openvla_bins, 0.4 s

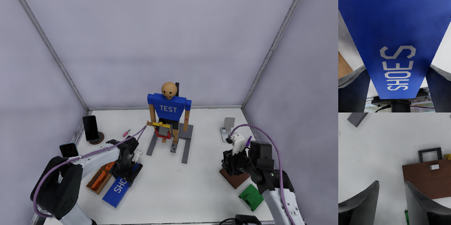R 259 224 695, -30 -2 95, 91 -29 28, 40. L -224 341 786, -1 70 71, 90 31 -30, 76. Camera 836, 0 -69 -72

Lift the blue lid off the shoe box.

127 130 127 127 130 129 114 128 132 133 128 127 128 200
